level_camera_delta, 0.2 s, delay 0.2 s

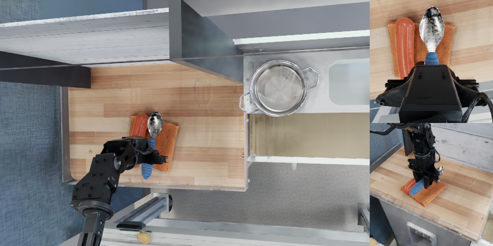R -284 669 -91, 1 100 -2, 99 -1 -16, 22. Camera 719, -30 95 -5, 95 30 0

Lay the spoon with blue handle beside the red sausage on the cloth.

R505522499501503501478
